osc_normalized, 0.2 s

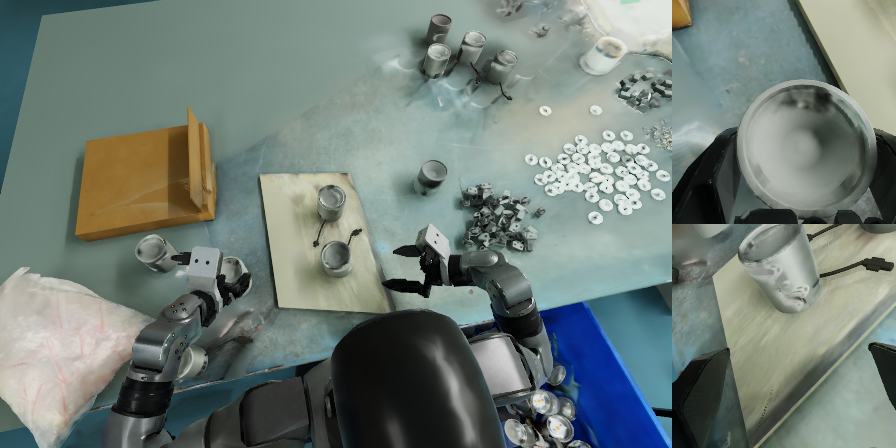R 197 -94 74, 32 80 -50, 76 -53 -36, 80. L 249 219 74, 62 -31 -72, -39 -92 6, 62. Camera 30 54 712, 40 -8 -91, -20 -98 0

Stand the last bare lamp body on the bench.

[0.000, 0.000, 0.000, 0.000, 0.000, 0.000, -0.99, -0.091, 0.180, -0.070, 0.000, -0.020, 0.082, 0.48]
